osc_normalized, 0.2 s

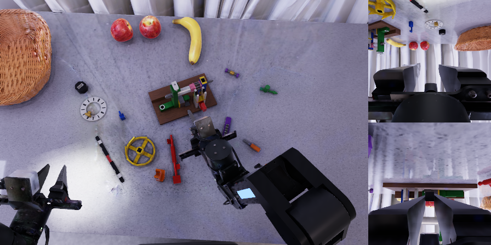R 392 -54 37, 81 30 -51, -35 94 -1, 12. L 256 283 191, 91 -9 -40, 10 100 0, 35. Camera 156 -5 766, 34 -1 -94, -3 -100 0

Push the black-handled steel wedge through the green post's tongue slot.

[0.043, 0.006, -0.080, -0.005, 0.020, -0.021, 1.00, 0.000, 0.000, 0.000, 0.000, 0.000, 0.000, 0.16]
